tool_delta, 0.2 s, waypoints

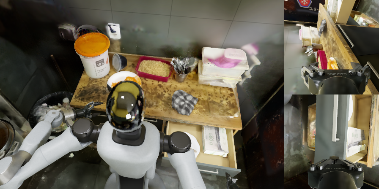R 515 1264 323, 9 64 76, 7 -77 64, 0. L -261 1075 680, 80 38 47, -32 93 -19, 99. Camera 1205, 0 81 59, 100 0 0

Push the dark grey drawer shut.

R500499509499501500500 L500500500500500500501
